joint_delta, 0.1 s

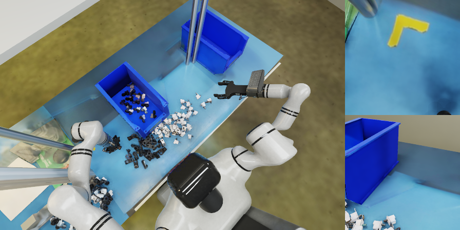R joints -17 103 -22 -100 -91 -108 118, 248 -407 162, 76 34 -56, 42 -91 1, 62. L joints -78 -88 143 47 89 80 -237, 413 152 40, 0 0 -100, 35 -94 -1, 19. Camera 122 27 907, 24 -22 -95, -68 -73 0

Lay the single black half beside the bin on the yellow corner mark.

L470515491427491529628481
